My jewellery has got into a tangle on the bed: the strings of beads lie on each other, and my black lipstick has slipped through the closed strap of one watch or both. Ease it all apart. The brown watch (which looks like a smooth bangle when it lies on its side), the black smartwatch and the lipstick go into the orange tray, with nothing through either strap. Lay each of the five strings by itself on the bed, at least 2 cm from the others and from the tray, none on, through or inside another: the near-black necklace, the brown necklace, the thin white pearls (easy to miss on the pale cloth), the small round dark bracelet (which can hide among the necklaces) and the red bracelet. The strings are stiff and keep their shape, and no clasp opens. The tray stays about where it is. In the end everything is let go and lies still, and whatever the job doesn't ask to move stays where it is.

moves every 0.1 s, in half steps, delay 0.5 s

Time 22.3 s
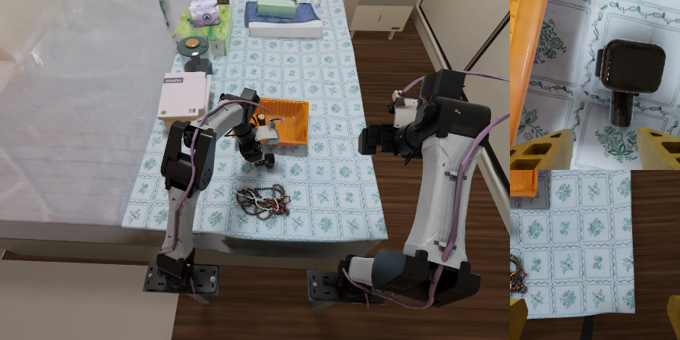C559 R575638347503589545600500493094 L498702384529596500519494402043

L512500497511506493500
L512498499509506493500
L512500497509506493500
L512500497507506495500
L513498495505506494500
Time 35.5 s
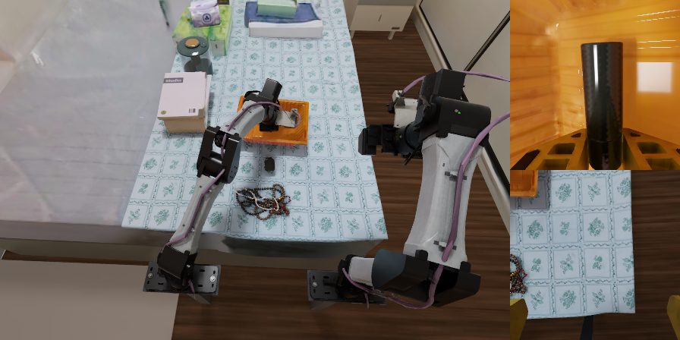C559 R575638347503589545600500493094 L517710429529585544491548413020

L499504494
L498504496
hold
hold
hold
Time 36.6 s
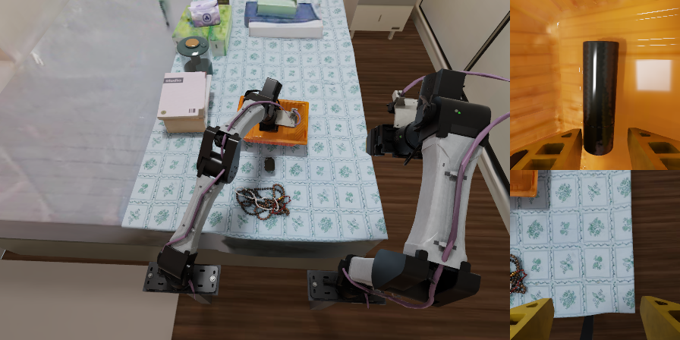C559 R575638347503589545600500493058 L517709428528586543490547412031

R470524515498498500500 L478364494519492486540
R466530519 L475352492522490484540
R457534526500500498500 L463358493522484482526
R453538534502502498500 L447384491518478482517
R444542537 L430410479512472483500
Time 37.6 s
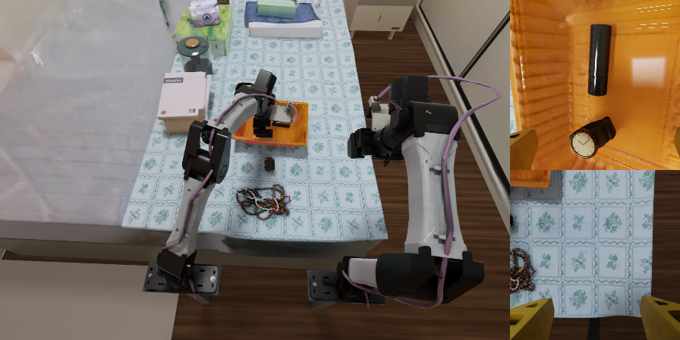C559 R564647350499592540600501499058 L508694419527586543497545411093

R462540539502506498500 L439422484513476487500
R458540540502506496500 L439424484513474487500
R444548543500502498500 L431430469509474487500
R456542536 L446430481513478487500
R458542536 L444430481513476487500
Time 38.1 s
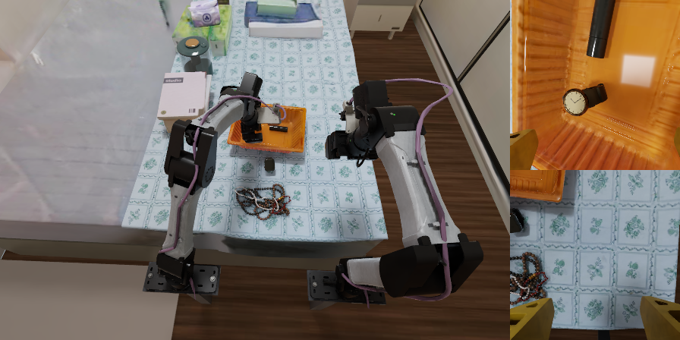C559 R554655355499592538600501501058 L496691411523588542509541409093

R454542538502504498500 L442432477511476487500
R442548543 L433434468509474489500
R455544536 L444438477509478489500
R456544536500502496500 L442438473509478489500
R455542536 L441444466507478489500
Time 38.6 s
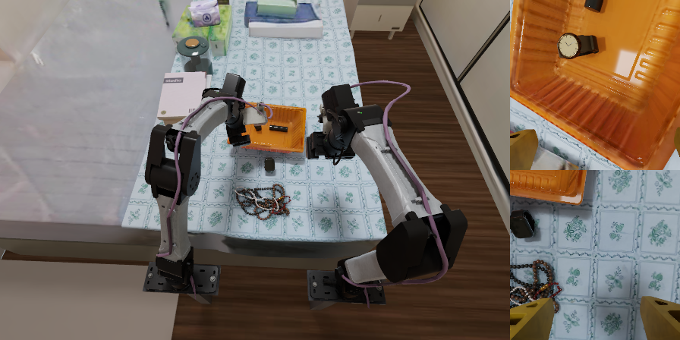C559 R544663361499593536600501502058 L485686405520588543522539411093

R442550541500502498500 L432446456503474488500
R452536538 L447448465505478488500
R452532542504502498500 L449446465507480489500
R447526547508502501500 L446450459505480488500
R435532550506500501500 L434452452503476488500
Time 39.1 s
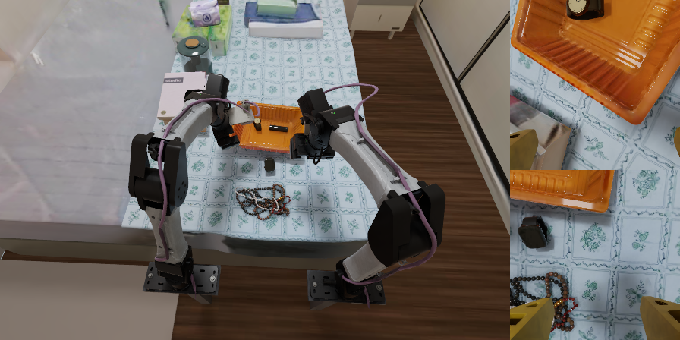C559 R534673366499594534600500503058 L473682398516588544534537414093

R448530541 L447454463505480488500
R452532540 L449454461505480488500
R454530538504502498500 L448456457505480488500
R446534543 L435456448503476488500
R457528534504500498500 L450458459505482490500
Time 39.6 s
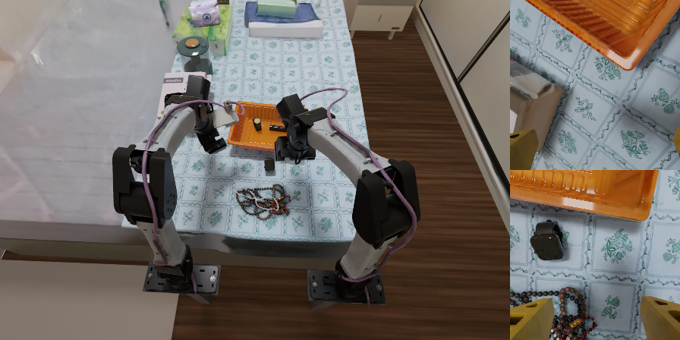C559 R523683371499595531600500506058 L460677390513589543547533418093

R474532524 L452458459505482490500
R486532519 L450462455503482490500
R488536519506502499500 L440462450503478490500
R493538511 L456462460505484492500
R498548504 L465466463505488492500
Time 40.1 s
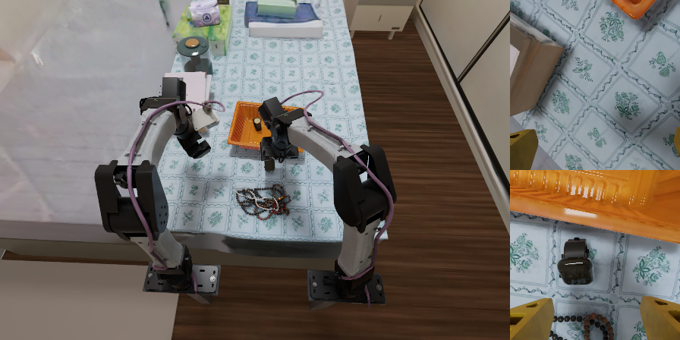C559 R513691377498596529600500507058 L447673383510590542559529424093

R500548502 L473468467505490492500
R500548504 L469468469507488495500
R500538504 L478466480510492497500
R500536504 L493466489512498497500
R500534504 L500470496512500499500
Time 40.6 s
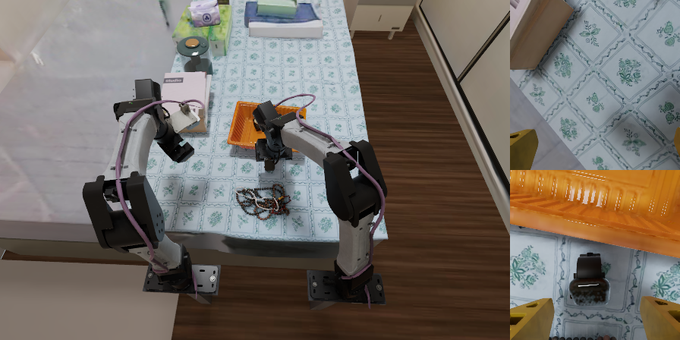C559 R511696379497595531600501507058 L438670376508592539568524431093

R500536502 L502472498512500499500
R502536500 L502470500514500499500
R502530500 L502470502514500499500
R502528500 L500474502512500499500
R502530500 L500484504508500499500
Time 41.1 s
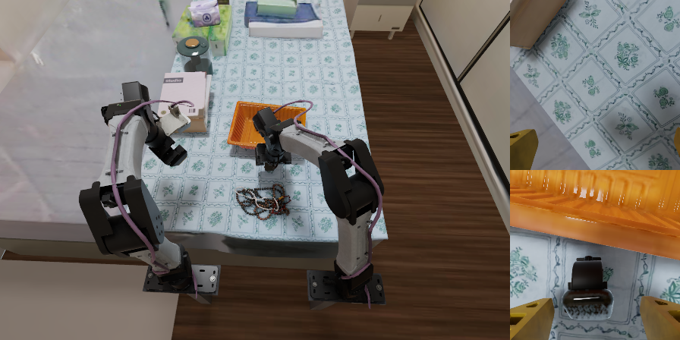C559 R511701379497595531600501507058 L433669372508593537572520434093

R502534498 L497496506
R502530498 L499502506
R502524498 L500502504
R502518498
R502516498
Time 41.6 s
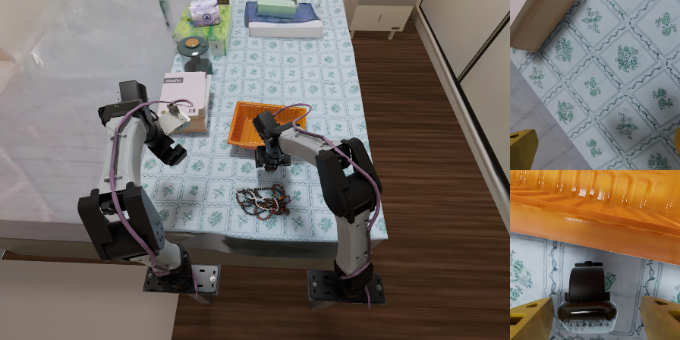C559 R511704379497595532600501507058 L434665371508591541573523435093

R504516496 L500504500
R504514496 L500504500
R504510496 L500504500
R502504500 L500504500
hold
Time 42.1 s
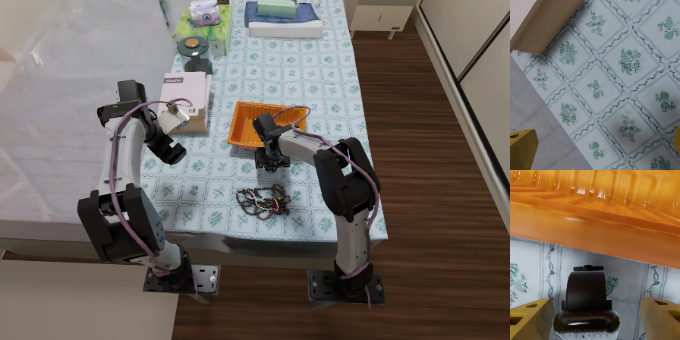C559 R511706380497595532600501507058 L433665372508590542573524435093

L500504500
L500504500
hold
hold
R492498499
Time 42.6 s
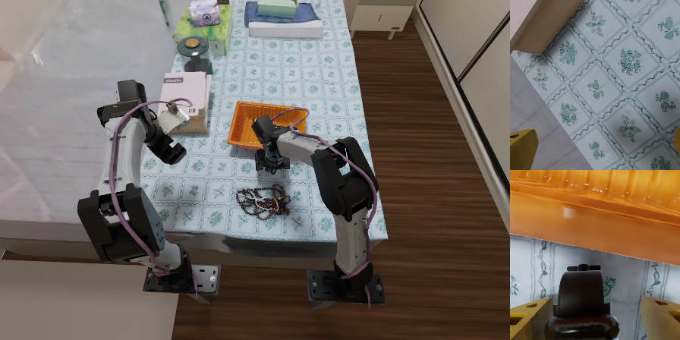C559 R511708379499595531600499506058 L433665372508590542573524435093

R486498499
R488498499
R492496503
R497492506502502502494
R499490508502502502494
R499490508502502500488
R499490508502500500488
R499490508502500500488
R500492504500500500488
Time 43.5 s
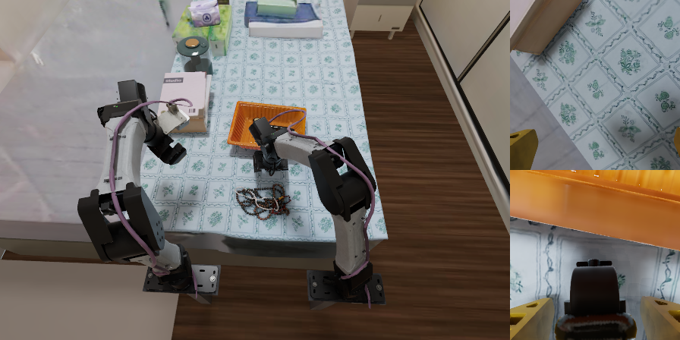C559 R510709378499595531600498507056 L433665372509590542573523435093

R502496500500500500488
R502498500500500500488
R502500500500500500488
R502500500500500500488
R500500500500500500488
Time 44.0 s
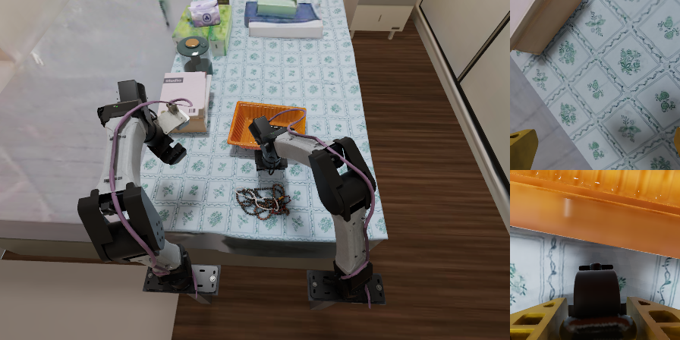C559 R510708379499595532600499506035 L433665372509590542573523435093

R500500500500500500494
R500500500500500500494
R500490500500500500494
R500482500500500500504
R500468500
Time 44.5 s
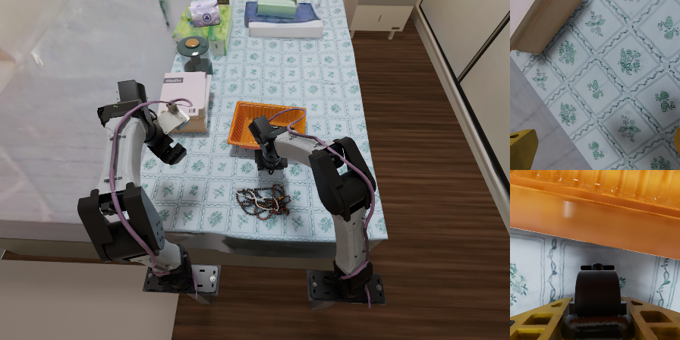C559 R510708379499595532600499506031 L433665372509590542573523435093

R498458502
R498438502
R500422502
R500414500
R502412498
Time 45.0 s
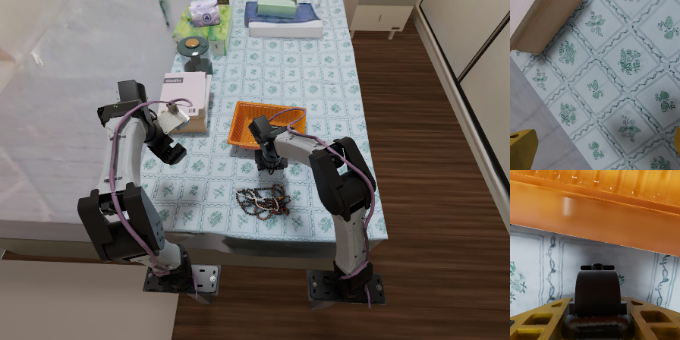C559 R510708379500595531600498506031 L433665372509590542573523435093

R502430496
R503452494
R503468494
R502472496
R500472500
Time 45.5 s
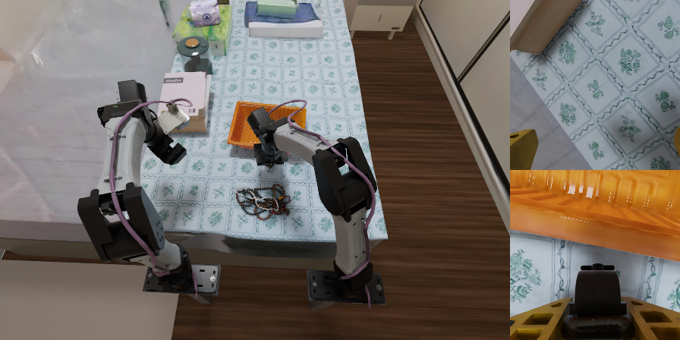C559 R509699380500595530600498506031 L433665372509590542573523435093

R498470502506500505500
R498472502506500505500
R498476504506500505500
R498488502
hold
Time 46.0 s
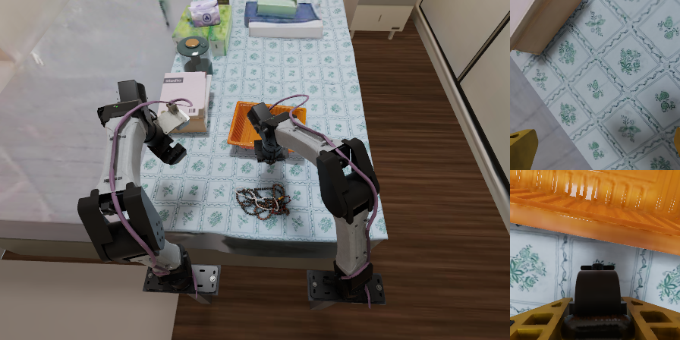C559 R510697379501596529600497506031 L433665372509590542573523435093

R498504500
R498506500
R498504500
R498504500
R498504500
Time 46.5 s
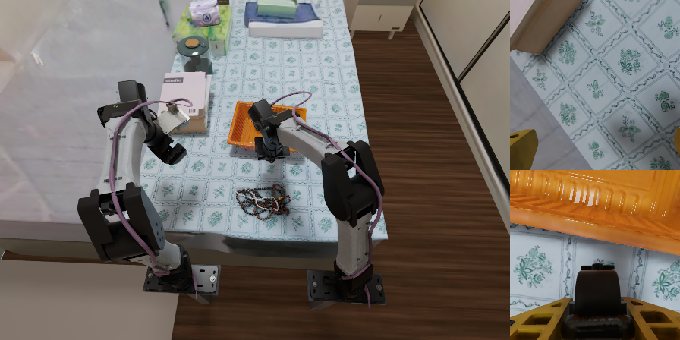C559 R510692379499595532600499506031 L433665372509590542573523435093

R498504500
R498504500
R500504500
R500504500
R500504500
R500504498
R500504498
R503486512
R506466527498502498500
R507460555498504498500
R515472574496506498500
R522498570491504493500
R526522565487502491500
R522528562487502493500
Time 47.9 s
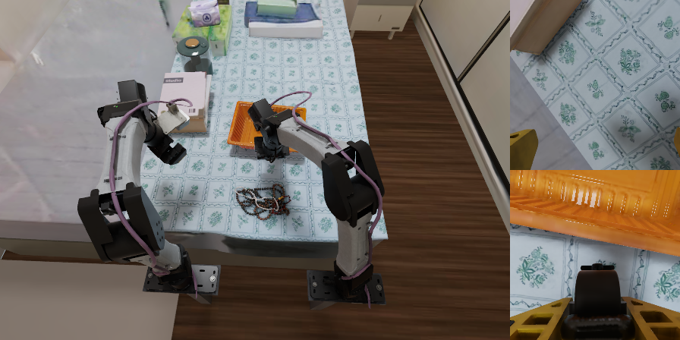C559 R509690380498594533600500506031 L433665372509590542573523435093

R520528566487500493500
R518526546489500493500
R517550534489500493500
R516576522487500493500
R512578525488500495500
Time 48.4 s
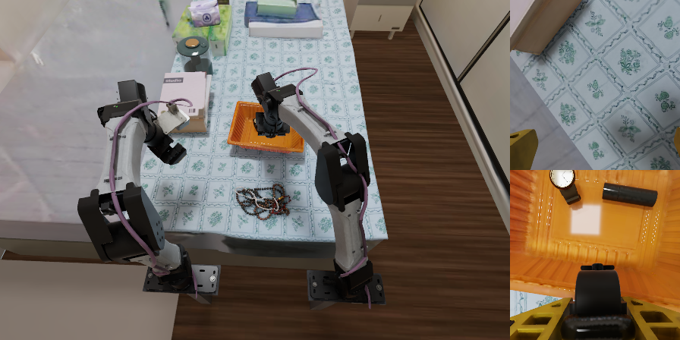C559 R510683399498593536600502501031 L433665372509590542573523435093

R508584521490500495500
R509574515494500497500
R505562511
R501560506
R501552506
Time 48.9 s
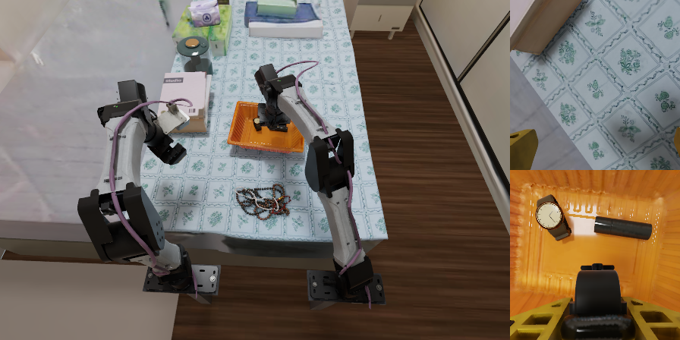C559 R512690409500594534600500499031 L433665372509590542573523435093

R501544506
R501540506
R504542502
R504540500
R504542498
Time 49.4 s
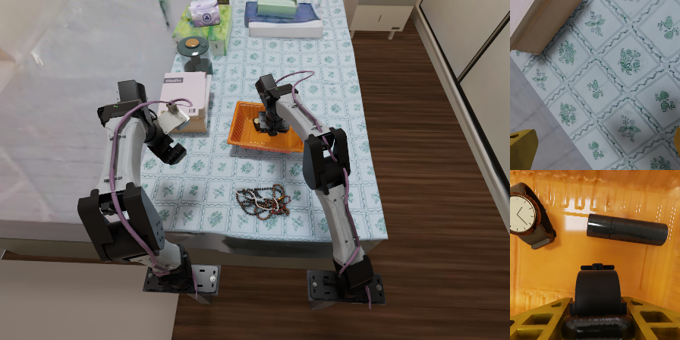C559 R513699410501595532600499498031 L433665372509590542573523435093

R506542499
R506538499
R504530498
R506528499
R506528497494498497500
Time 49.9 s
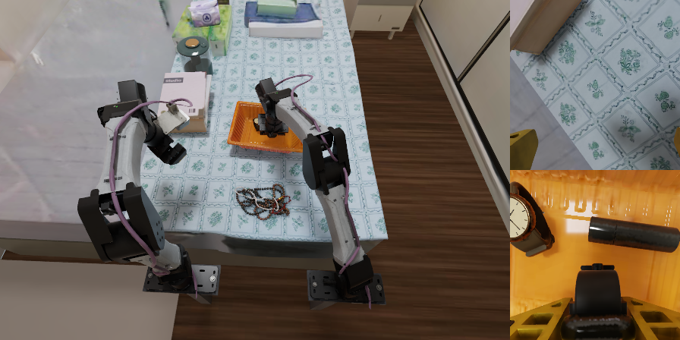C559 R513703411500594533600500498031 L433665372509590542573523435093

R507530495494498497500
R507530495494498497500
R507528495494498497500
R504522496
R502514498
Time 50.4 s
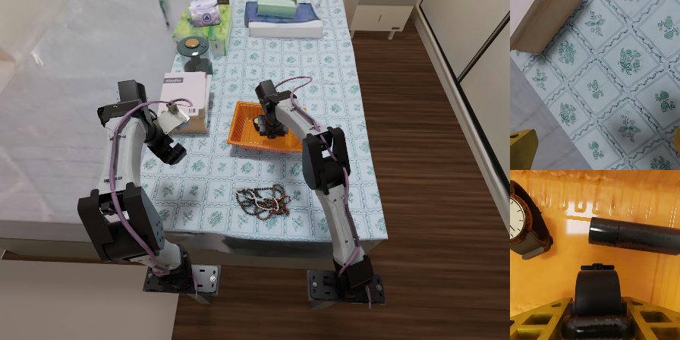C559 R512704411500594534600501498031 L433665372509590542573523435093

R500506498
hold
hold
hold
hold
hold
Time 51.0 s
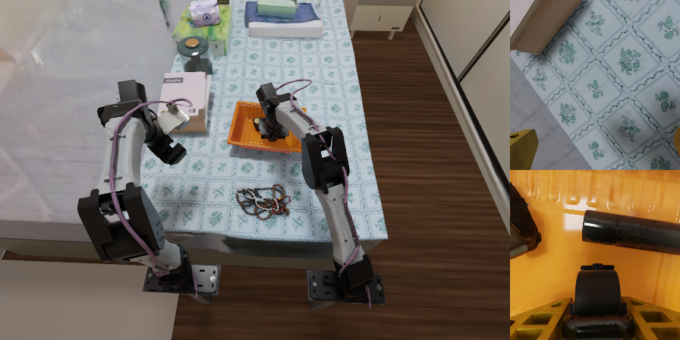C559 R513708410501595531600499499031 L433665372509590542573523435093

R500498500500500500514
R500496500500500500513
R500496500500500500508
hold
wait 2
R500480500
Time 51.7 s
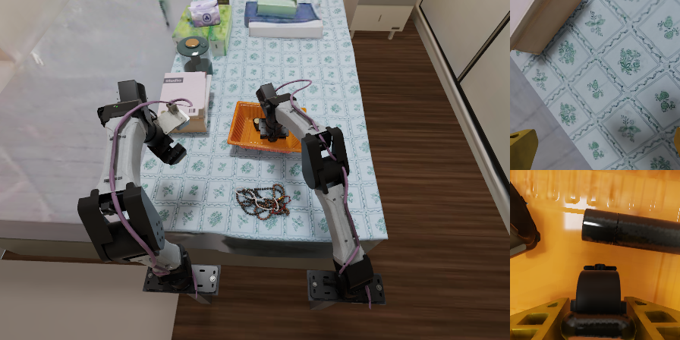C559 R513708410501595531600499499043 L433665372509590542573523435093

R500466500
R500434502502500500500
R500410502504500500500
R495396491506502501523
R492388479504502500523
R479416450500506498512
R464432432500510498500
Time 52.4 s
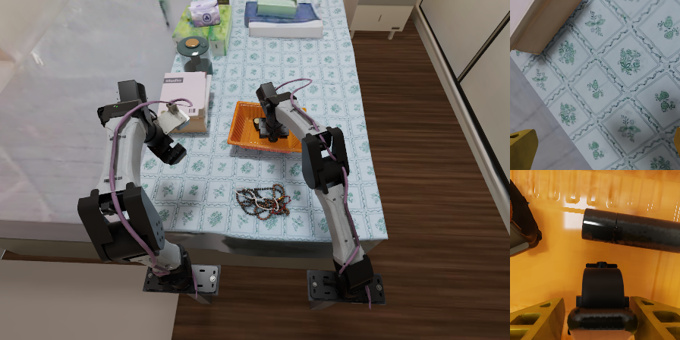C559 R513704411501595531600499499043 L433665372509590542573523435093

R457454426500512498500
R451464425502512498500
R454470430504516498500
R465472443508518501500
R461472446510520501500
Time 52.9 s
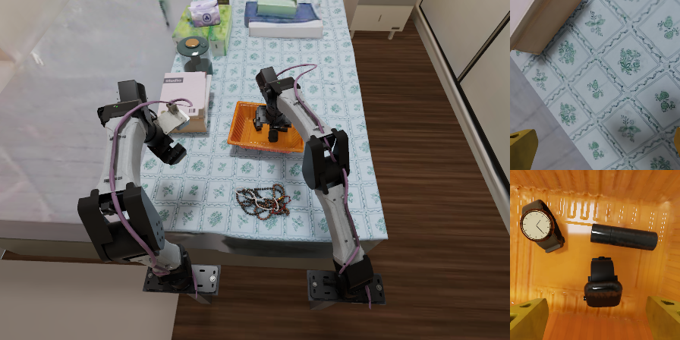C559 R511691408501595532600500498066 L433665372509590542573523435093

R457472444512520501500
R460472452512518501500
R471496463512514503500
R482520478512512503500
R495542493512512503500
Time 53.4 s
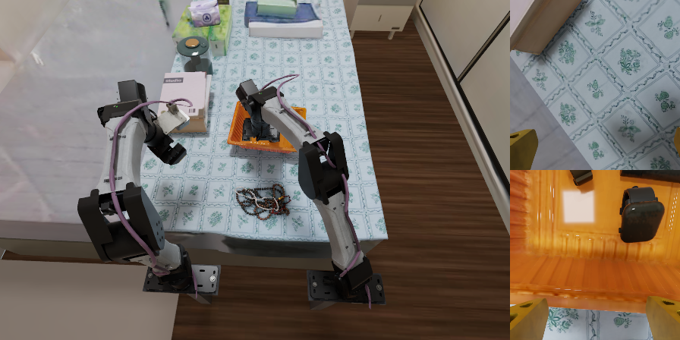C559 R501692393505596528600497494066 L433665372509590542573523435093

R495550506512510503500
R500534526514508503500
R503520536514504503500
R508510545512504501500
R516512544508504499500
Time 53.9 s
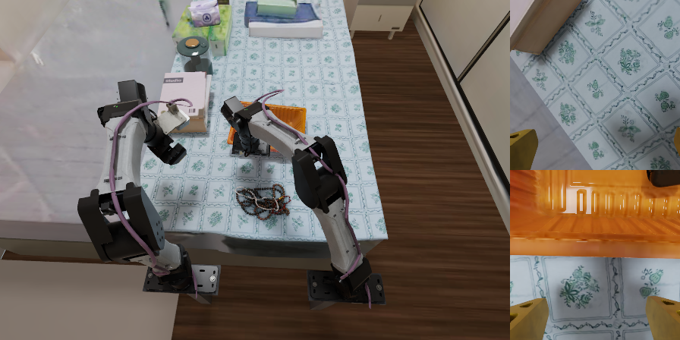C559 R496699383507596527599496489066 L433665372509590542573523435093

R522512542504502496500
R518504542
R512494539
R511494535
R513496531
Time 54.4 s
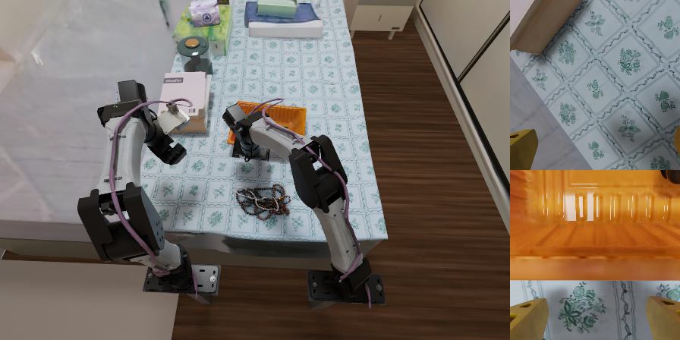C559 R496704387505595531599499486066 L433665372509590542573523435093

R514500527
R514502523
R512502521
R512504519
R512502521
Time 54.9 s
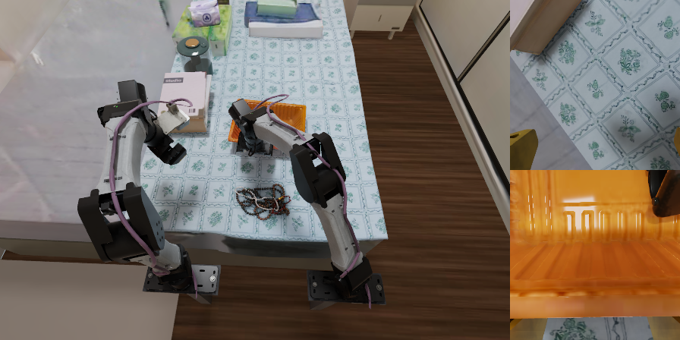C559 R498704393505594533599499486066 L433665372509590542573523435093

R510502517
R507502513
R505504507
R503504506
R501504506
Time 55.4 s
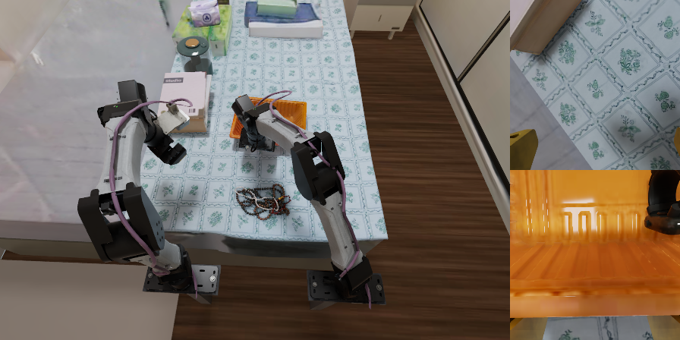C559 R500704397505594533599499486066 L433665372509590542573523435094

R503504506
R504502504
R504500502
R502498502
hold
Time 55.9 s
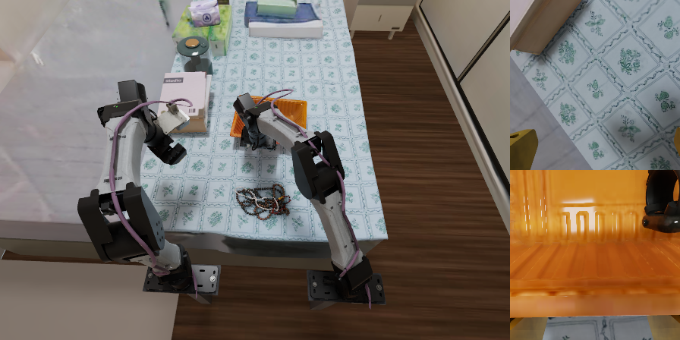C559 R501704398506594533599499486066 L433665372509590542573523435094

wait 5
R503488484500502500529 L521510492498504502494
R507476467500502500529 L544518484494508503494
R514468453500500500515 L564528476489512505488
R519452450 L577524473489512505488
R518434459508500505500 L573518473491508507488
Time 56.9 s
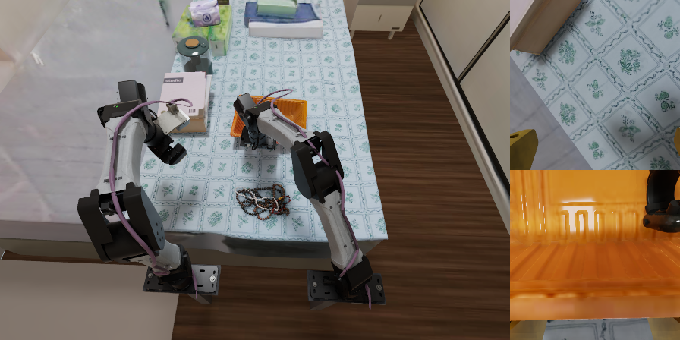C559 R501704398506594532599499486066 L433665372509590542573523435094

R529426467509496507500 L571516468491506507488
R545434466507494507500 L569518468491506507488
R556442463506490505500 L571520466491506507488
R543454474503492506500 L544510476494500503488
R543456474503488506500 L544512478494500503488
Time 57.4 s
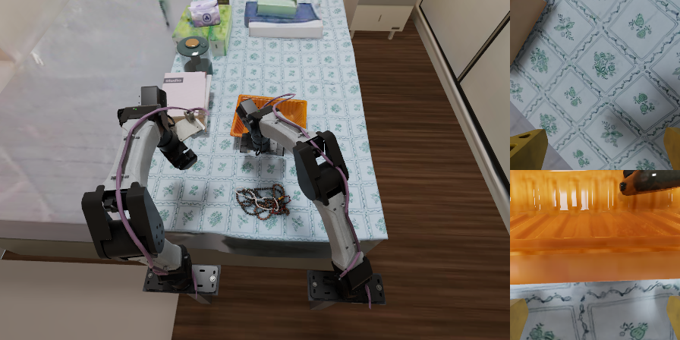C559 R505704391509595529599495486094 L446673368510594532564519426076

R543456468501486508500 L550518477491500505488
R558454457499484508500 L569528470487506507488
R541456468501486508500 L553524475489504505488
R541452468503486508500 L546528476487500505488
R544458462501484506500 L549530474487500505488
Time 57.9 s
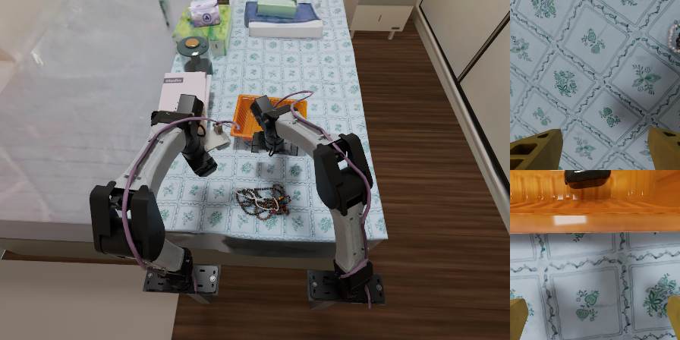C559 R516696387508595531599495488094 L459677363508596526558516420054

R555460451497482506500 L567536470485506507488
R540464463499486506500 L552526477487504505491
R544462462499486506500 L548524478487502505495
R546466454497482506500 L554522479489502505500
R557464445495480508500 L568524476487506505500
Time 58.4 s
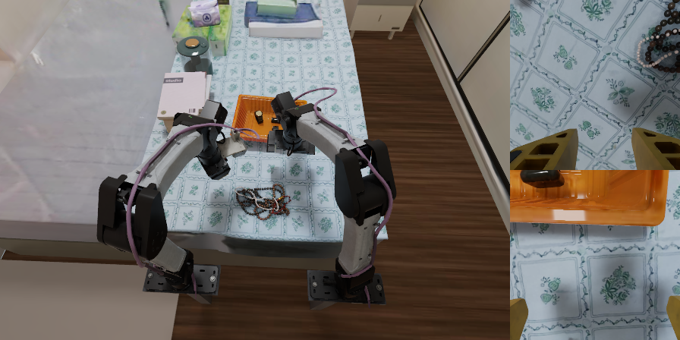C559 R528690382506595531600496493094 L471681359506598519551514415032

R542468454495484508500 L558514483492504503500
R540466456497484506500 L553512487492502503500
R543470452495482506500 L560512485492502503500
R551470442493480505500 L572518483490506503500
R541474452495484506500 L556514483492504503500
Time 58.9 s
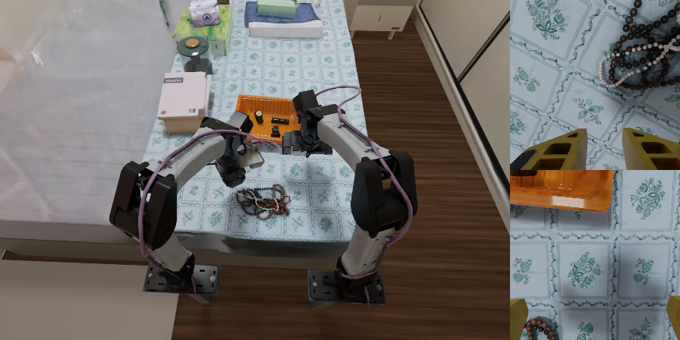C559 R540684377504595531600496499094 L484689353503600509543507410023

R539472451497482506500 L543510486494500501500
R539474447495480508500 L539506488494500501500
R548470442495480508500 L543506488492502501500
R535474451495484508500 L537504489492502499500
R528472452497482508500 L521500490
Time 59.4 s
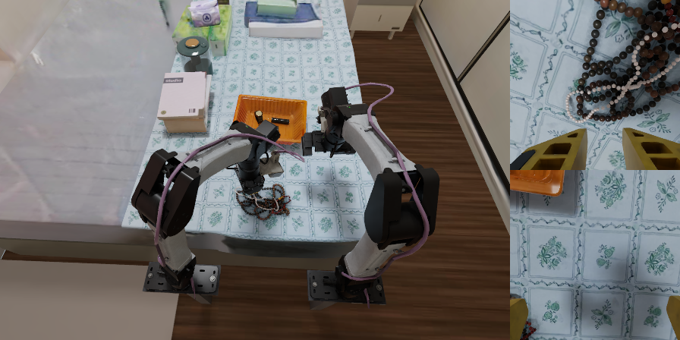C559 R555677372503595531600496502094 L496694349500600503536503407023

R524474456497480508500 L509494495
R526468460499480508500 L506492497
R525464464503484508500 L504492496
R511464473505484509500 L506492497
R502468476505484509500 L504494498
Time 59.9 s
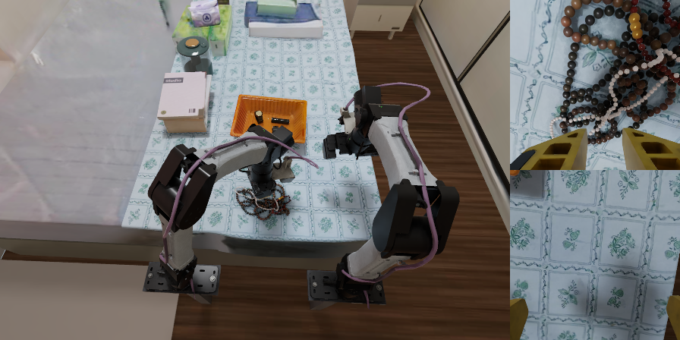C559 R566673366501596529600496508094 L502696348499600500534500406023

R498470480505486509500 L502496498
R496472482505488509500
R494472483505490509500
R494474483505490509500
R494474483505492509500
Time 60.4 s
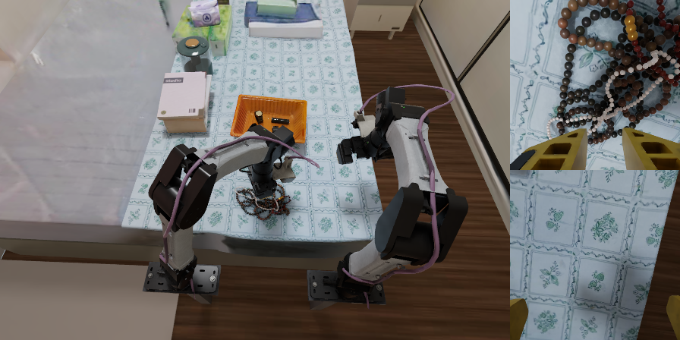C559 R575671361499596526599497514094 L502695348499600499535500406023

R494476483505492509500
R489476485505492509500
R485478489505492509500
R481480492505494509500
R479482492505494509500
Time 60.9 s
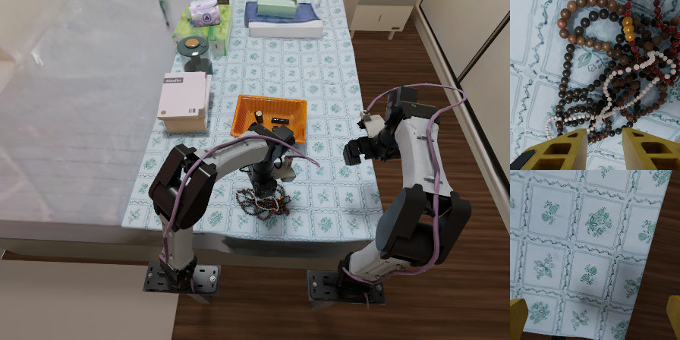C559 R578669360498597526599498517094 L502695347499600499535499407023

R479484492505496509500
R479484492505496509500
R482486494505498507500
R486490495504498504500
R492496497
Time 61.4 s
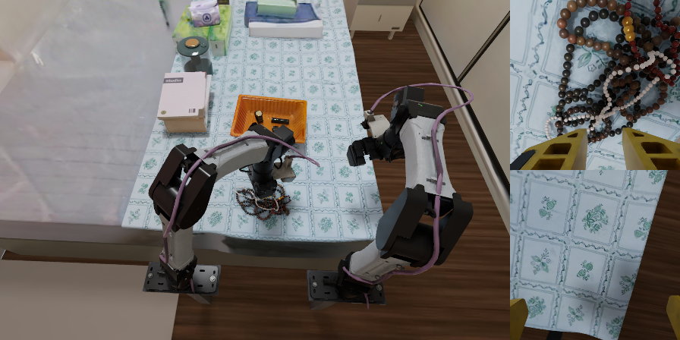C559 R579668359497597525598498519094 L502695347499600498535499407023

R496502498
R500504500
R502504500
R502504500
R500504500
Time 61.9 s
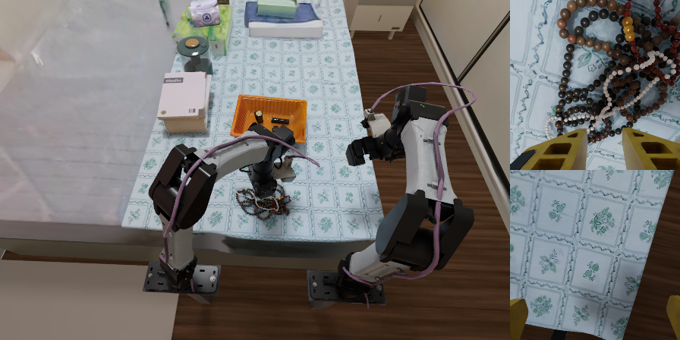C559 R577665358494596528598500520094 L502695347499600498535499407023

hold
R502504500
R502504500
R502504500
R502504500
L502516498
L505532492
L503544490
L501548490
L498536496
L500530498
L500524498
L498526498
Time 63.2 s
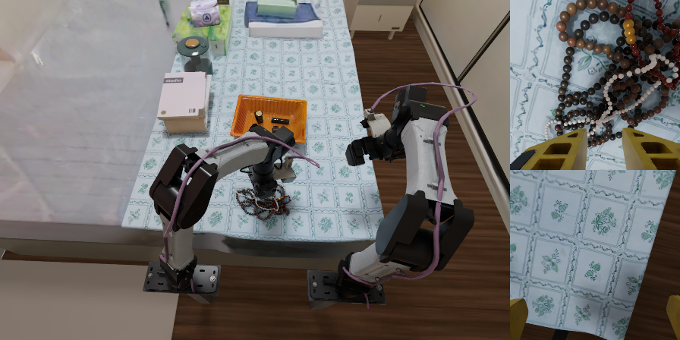C559 R577665358494596528598501520094 L503698347500600499535499406023

L496524496
L495524493
L495524493
L495522493
L495516493
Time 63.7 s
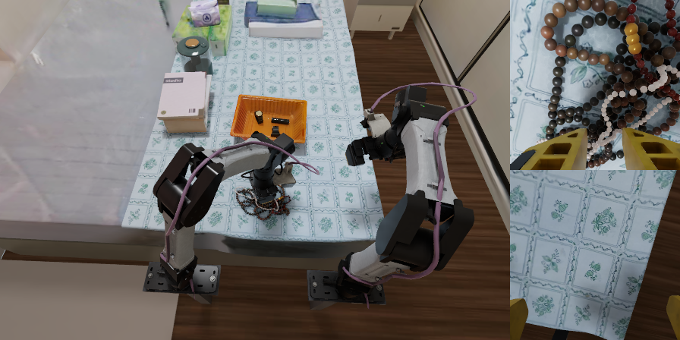C559 R577666358493596528598501520094 L503703347500600499535499406023

L495512493
L495508493
L495508493
L493508491
L493508491
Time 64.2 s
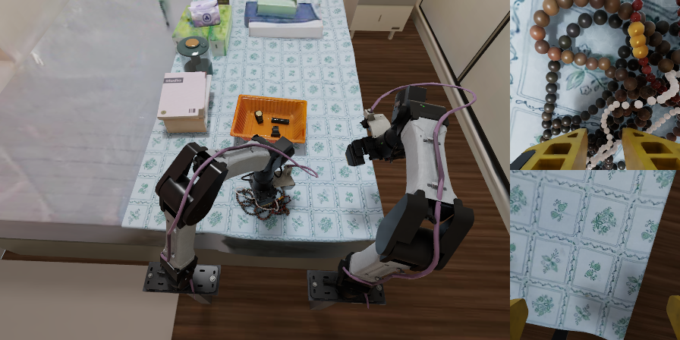C559 R577666358494596528598501520094 L503707347500600499535499406023

L495506493
L496502496
hold
hold
hold
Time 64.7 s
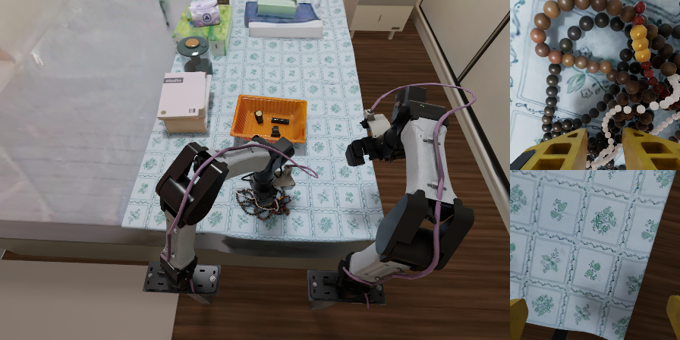C559 R577666358494596527598501520094 L503707347500600499535499406023

hold
hold
L500500500502500500494
L500500500502500500494
L500498500502500500489
